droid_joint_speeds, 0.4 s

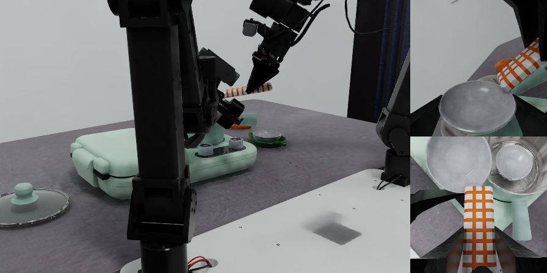R joints 41 75 71 -56 -1 -4, 243 -92 200, 35 34 -87, 71 -71 1, 33. L joints -50 87 27 61 -5 37, 286 -9 192, 70 -71 -1, -59 -57 -57, 77. Camera -440 593 361, 75 -61 -27, -63 -78 0

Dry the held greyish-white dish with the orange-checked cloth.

[0.02, -0.02, 0.04, -0.07, 0.01, 0.02, 0.76, 0.00, 0.00, 0.00, 0.01, 0.01, 0.00, 0.26]
